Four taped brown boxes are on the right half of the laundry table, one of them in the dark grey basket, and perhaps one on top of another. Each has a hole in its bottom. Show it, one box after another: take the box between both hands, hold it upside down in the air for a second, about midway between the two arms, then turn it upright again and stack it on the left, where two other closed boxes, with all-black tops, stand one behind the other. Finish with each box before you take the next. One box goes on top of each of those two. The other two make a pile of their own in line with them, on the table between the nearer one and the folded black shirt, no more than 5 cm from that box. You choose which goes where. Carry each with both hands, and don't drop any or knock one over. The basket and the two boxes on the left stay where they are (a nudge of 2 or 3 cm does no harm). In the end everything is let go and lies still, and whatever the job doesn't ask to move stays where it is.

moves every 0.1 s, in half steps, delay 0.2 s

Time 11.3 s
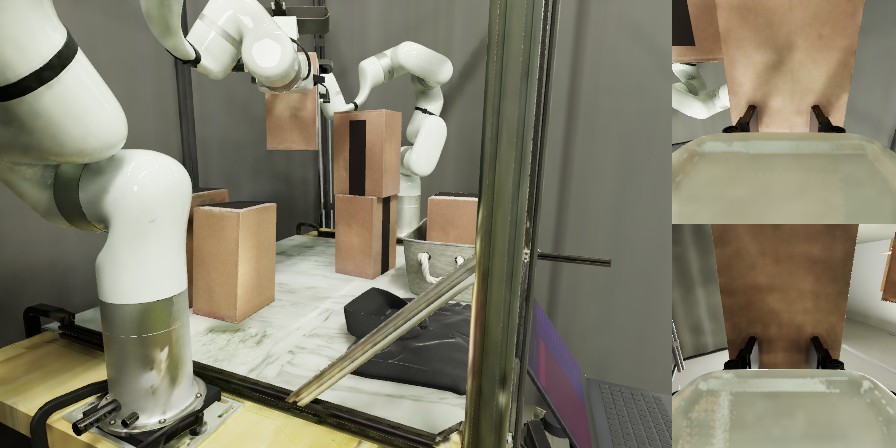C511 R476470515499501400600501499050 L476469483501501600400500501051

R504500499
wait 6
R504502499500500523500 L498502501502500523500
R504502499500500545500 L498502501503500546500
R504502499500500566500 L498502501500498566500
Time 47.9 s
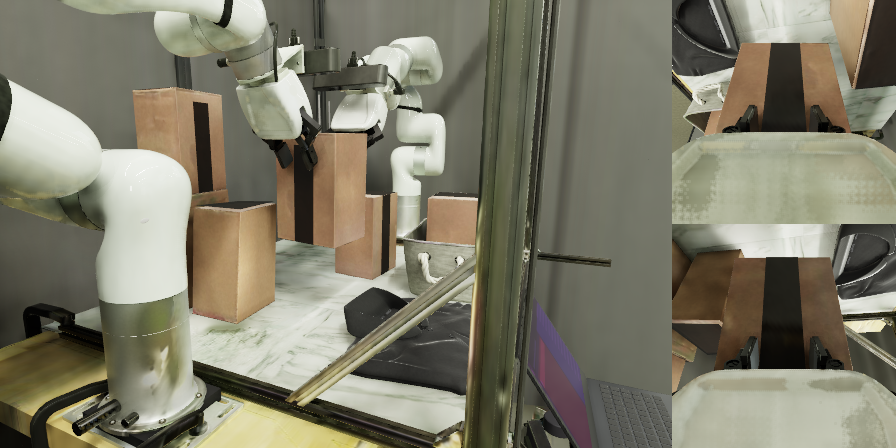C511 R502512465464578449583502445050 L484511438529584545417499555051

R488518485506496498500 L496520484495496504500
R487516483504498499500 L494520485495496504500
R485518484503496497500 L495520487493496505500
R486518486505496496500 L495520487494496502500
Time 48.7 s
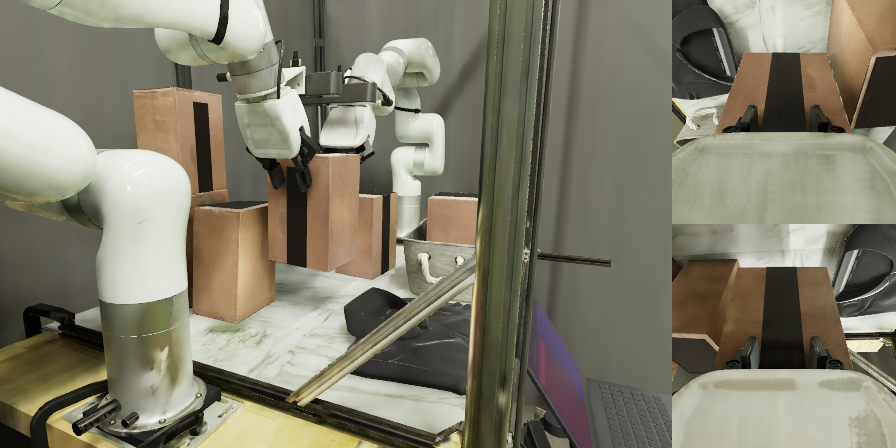C511 R498522460471584454587503450050 L481521432521590539413498550051

R488518485504496499500 L495520487496496501500
R488516485502496499500 L495520487496498501500
R486518486503498497500 L495520487496498501500
R486520486503496497500 L495522487496496501500
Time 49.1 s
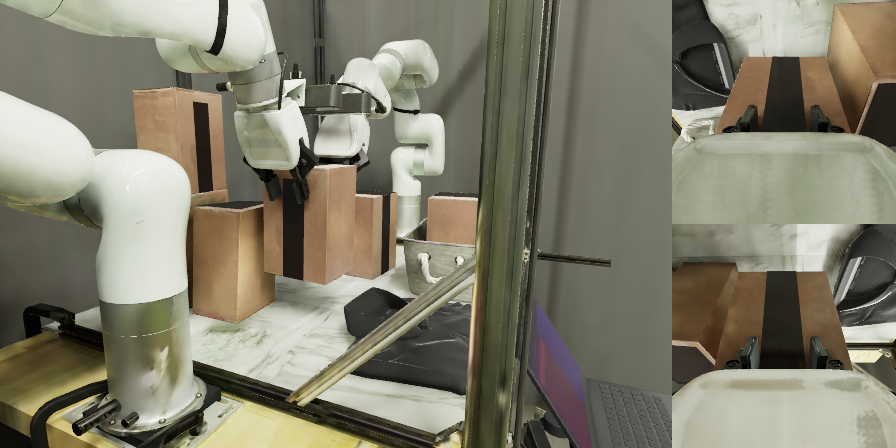C511 R496527457474586456588503453050 L480525429518592536412499547051

R488518485502496499500 L495520487495496504500
R488518485502498499500 L496520489495496504500
R489518487504498499500 L496522489
R487518488502498499500 L494522490498498501500
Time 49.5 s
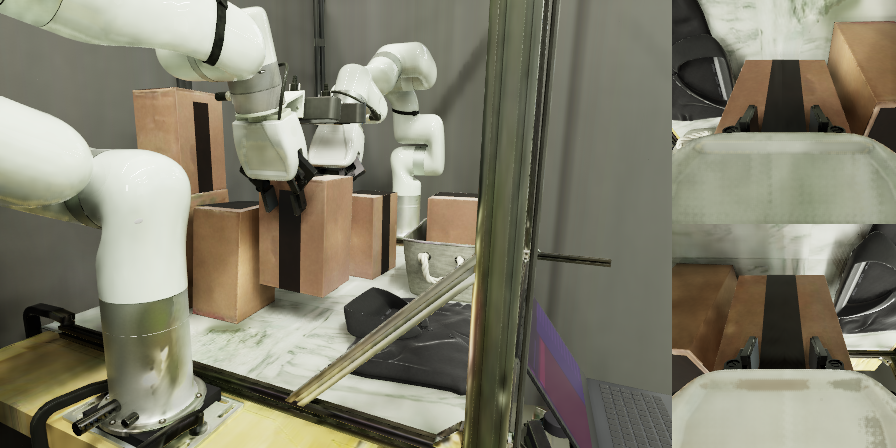C511 R494532455477588458590502456050 L479530426514593533410498544051

R489516487502498499500 L495518491496496501500
R490514491 L497516493
R490512491499498498500 L497516493
R492512490 L497514493498498501500
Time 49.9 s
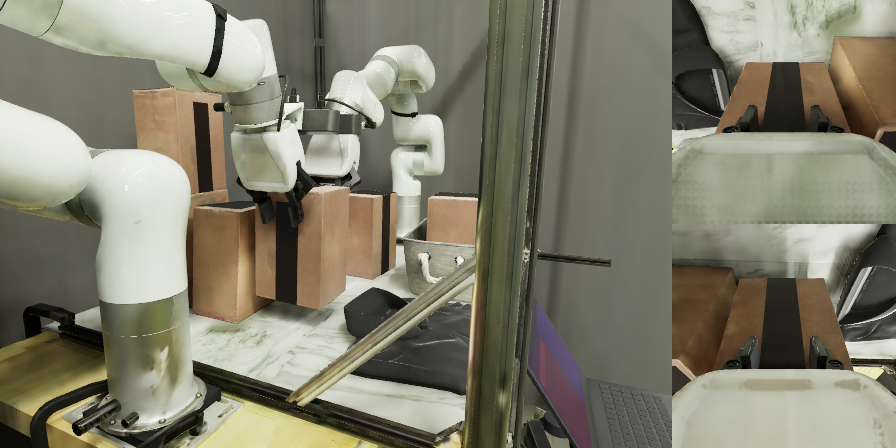C511 R492536453479589460590503457050 L478535424513594531409498542051

R493512492500498500500 L498512494
R493510494 L499512496
R493508494 L499512496
R493508494502500499500 L499510498498498501500
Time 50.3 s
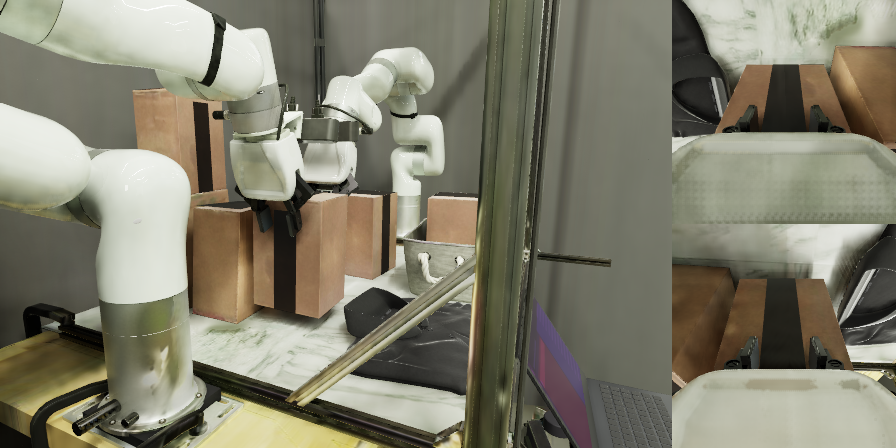C511 R491539452480590460591502459050 L477538422512595530409498541051

R494506496 L499508498
R496504495 L499506498
R496506495 L500506500
R496506495 L500506500
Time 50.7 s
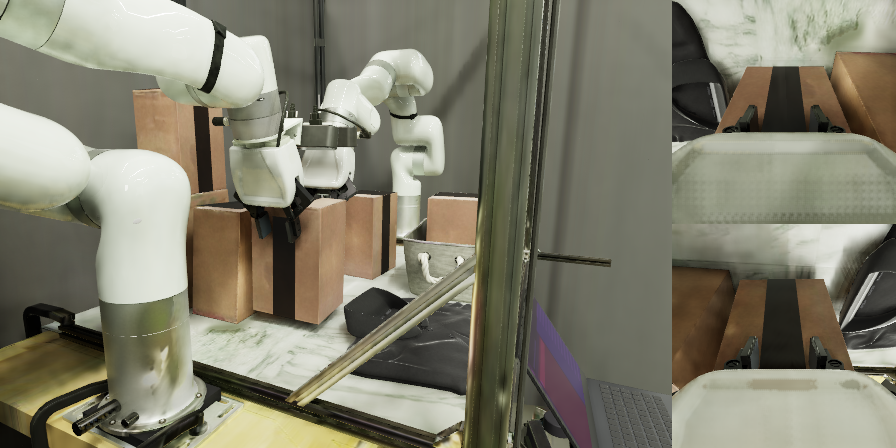C511 R490542451481590461591502459050 L476541421511595529409498541051

R497504497 L500506500
hold
R497502497 L500502500
R497504497 L500502500
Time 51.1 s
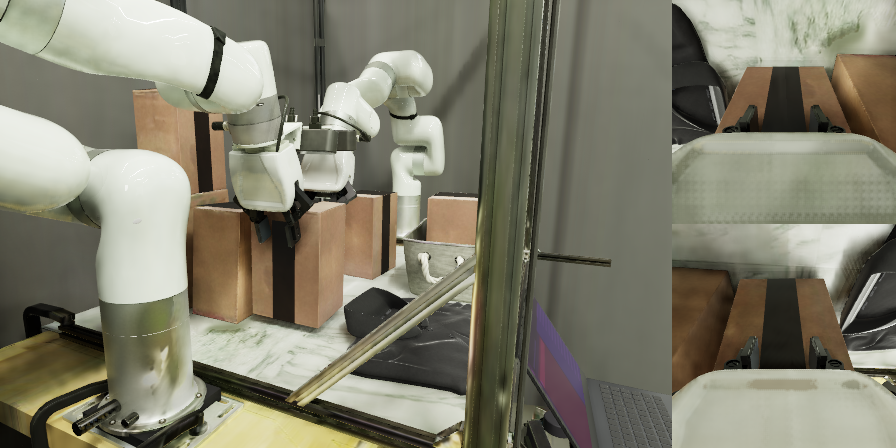C511 R490543451481590461591502459050 L476542421511595529409498541051

R497504499 L501502502
R497502499 L501502502
R497502499 L501502502
R497504499 L501504502
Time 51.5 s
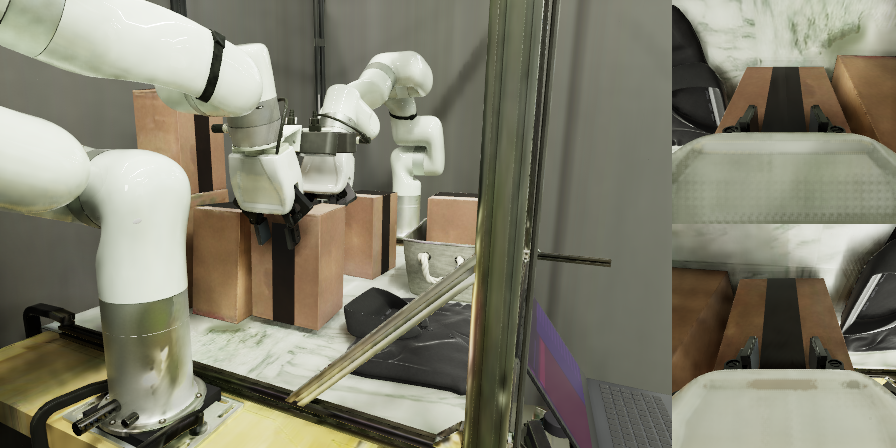C511 R490544451481590461591502459050 L476543421511595529409498541051

hold
R497502499 L499500503
R497502499 L501502502
R499502498 L500504500
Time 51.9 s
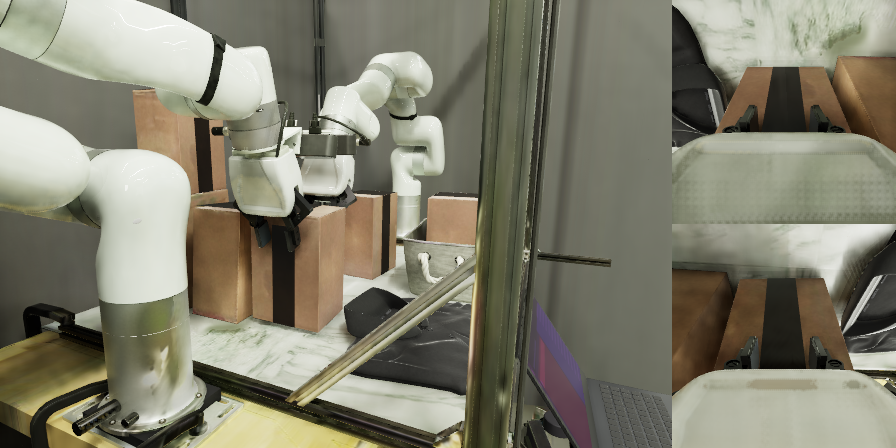C511 R490545451481590461591502459050 L476544421511595529409498541051

hold
R499502498 L501500502
R499504498 L501502502
R500504500 L500504500
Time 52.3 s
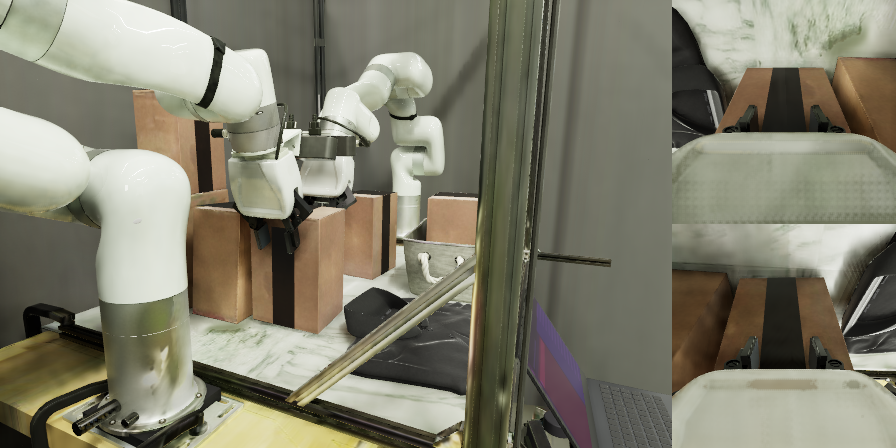C511 R490546451481590461591502459050 L476545421511595529409498541051

hold
hold
hold
hold
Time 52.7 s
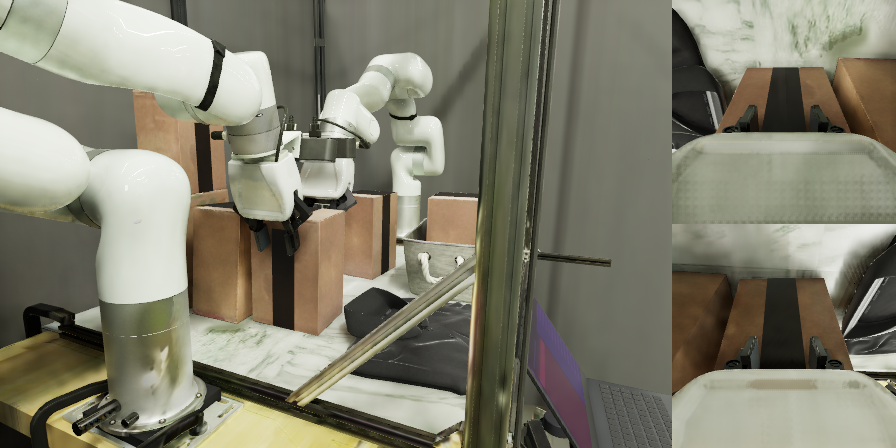C511 R490546451481590461591502459050 L476546421511595529409498541051

hold
R501500504 L499498496
R504500509 L496498491
R506486517 L494486485
R508474521 L491474482
R515460535500502500500 L497458493502502499500
R525456548500504500500 L503450501502504499500
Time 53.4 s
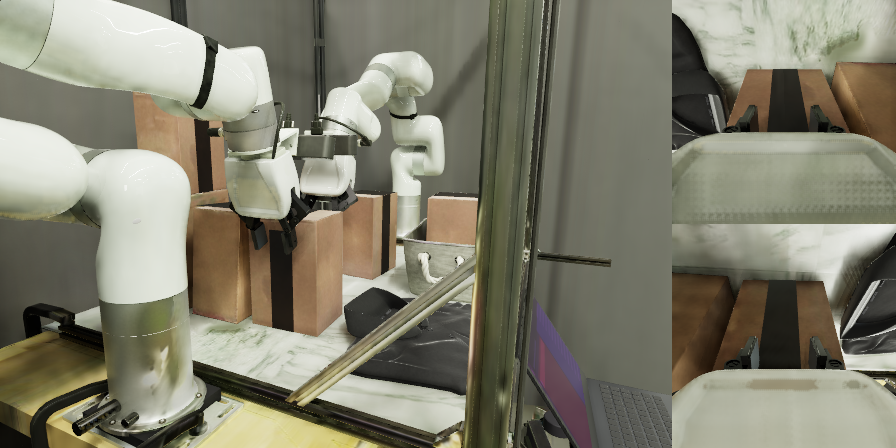C511 R491544453480590461591502459050 L475544418511595528409498541051

R534448566502504499500 L503442503501504497500
R541442580502504499500 L501438504501504497500
R543440584500504500500 L505436513
R544444586499504498500 L510438520502504499500
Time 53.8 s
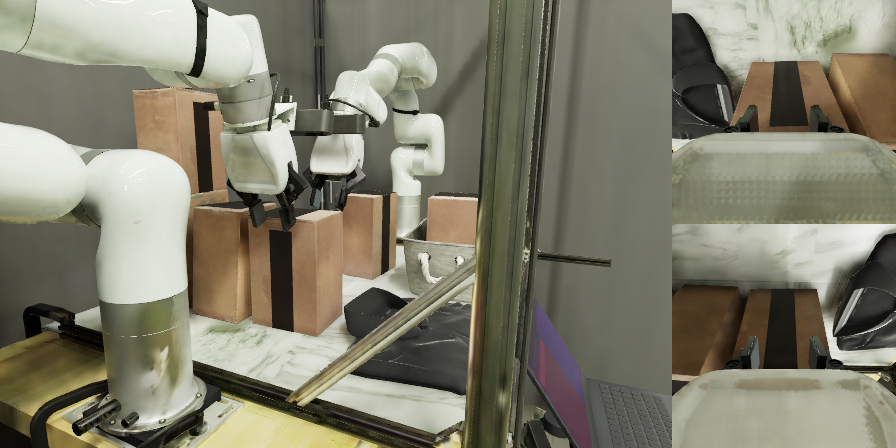C511 R497533464479590461590502456050 L475533418513595529410499543051

R544444586499504498500 L519440544
R546442585500504500500 L525440565501502497500
R545440584500504500500 L531442576499504498500
R543440584500504500500 L533440581
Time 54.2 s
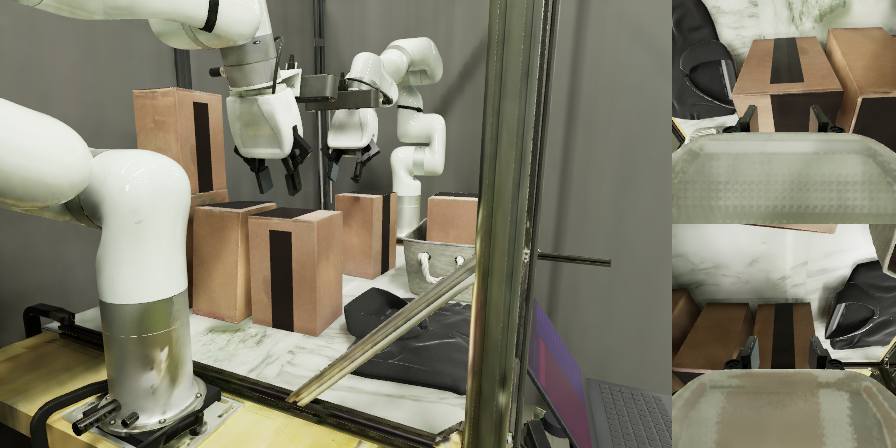C511 R506521482479590462588501453050 L478520425515594530411499546051

R542440582500504500500 L535440585500502500500
R542440582498504501500 L535440587502504499500
R537444576498504501500 L533444580
R535450568 L530450572500502500500
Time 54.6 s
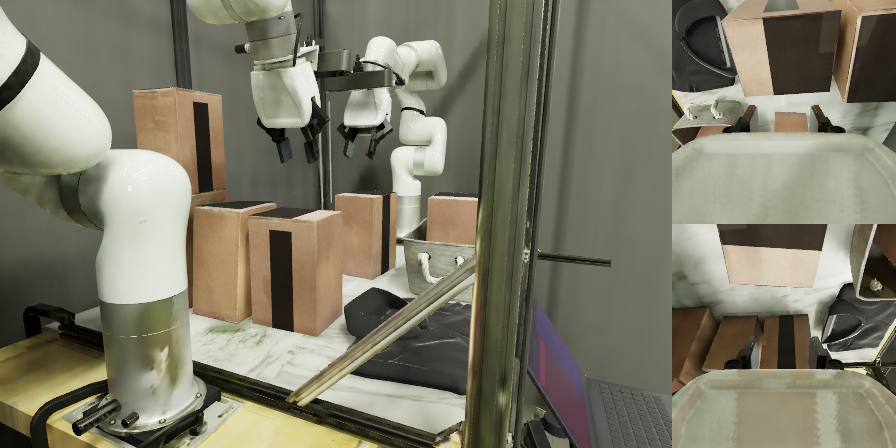C511 R515508500478590463587501450050 L485507442516594531412499548051

R521472537 L516472541
R505492509 L504492511
R501504502
R500504500
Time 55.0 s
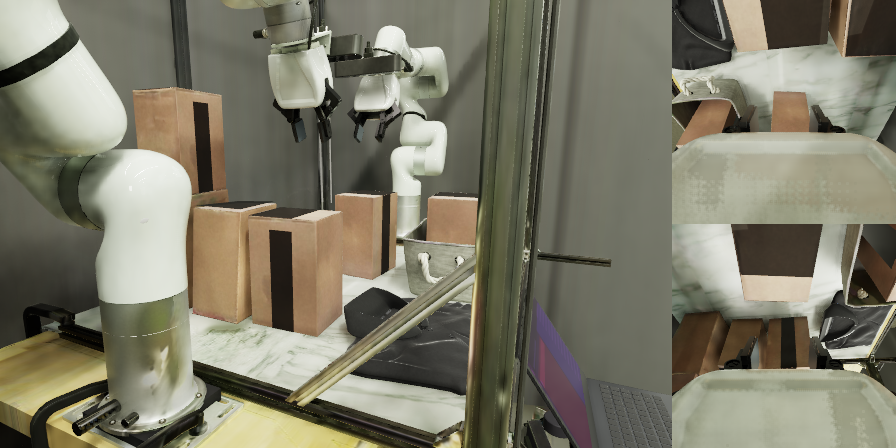C511 R520499510477590462586501449050 L490499454517594531413499550051

R500504500
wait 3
R504506511500502500500
R517520534
R534540562
R544562582500502500500
R547580589
